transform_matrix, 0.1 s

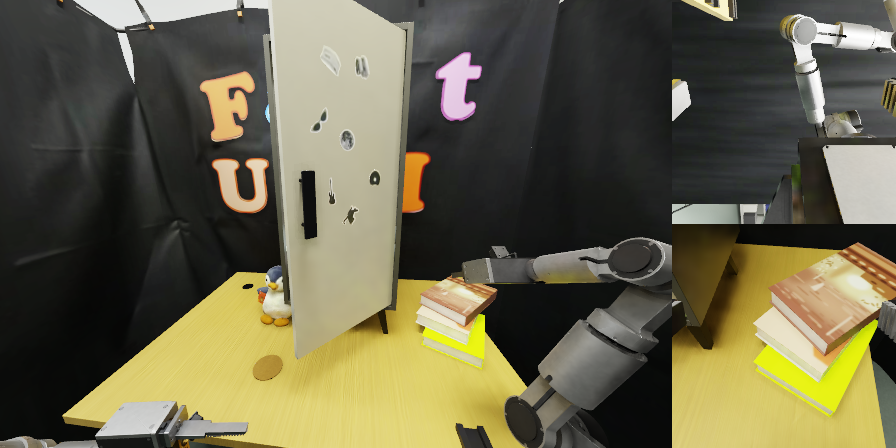R 615 -341 333, 87 -1 -50, -1 -100 0, 92. L 359 147 175, 4 -100 -1, 0 -1 100, 92. Base. Head 0 13. Camera 123 -1 589, 97 1 -24, 0 -100 -1
right matrix: 0.499 -0.013 0.867 0.615 -0.005 -1.000 -0.012 -0.341 0.867 0.002 -0.499 0.333; gripper: 0.092
left matrix: 0.999 0.001 0.039 0.359 0.039 -0.007 -0.999 0.147 -0.001 1.000 -0.007 0.175; gripper: 0.092
base: 0.000 0.000 0.000
head: 0.000 0.234

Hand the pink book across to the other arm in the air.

right matrix: 0.497 -0.015 0.868 0.615 -0.005 -1.000 -0.014 -0.341 0.868 0.003 -0.497 0.333
left matrix: 0.999 0.001 0.039 0.360 0.039 -0.008 -0.999 0.147 0.000 1.000 -0.008 0.175
base: 0.007 -0.006 0.004
